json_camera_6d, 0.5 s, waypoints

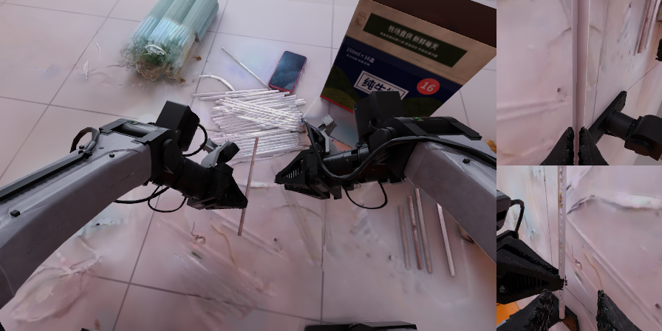R 72 30 469, -78 22 59, 62 44 65, 32. L -13 73 481, 75 43 50, 64 -27 -72, 6. Camera 570, 2 -43 -90
{"right": {"position": [0.072, 0.030, 0.469], "rotation": [0.117, -0.872, 0.475, 0.619, 0.438, 0.652], "gripper": 0.032}, "left": {"position": [-0.013, 0.073, 0.481], "rotation": [0.181, -0.861, 0.475, 0.637, -0.265, -0.723], "gripper": 0.006}}

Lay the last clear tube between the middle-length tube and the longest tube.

{"right": {"position": [0.021, 0.018, 0.484], "rotation": [0.148, -0.882, 0.447, 0.549, 0.450, 0.704], "gripper": 0.032}, "left": {"position": [0.001, 0.062, 0.463], "rotation": [0.163, -0.875, 0.455, 0.596, -0.280, -0.752], "gripper": 0.001}}
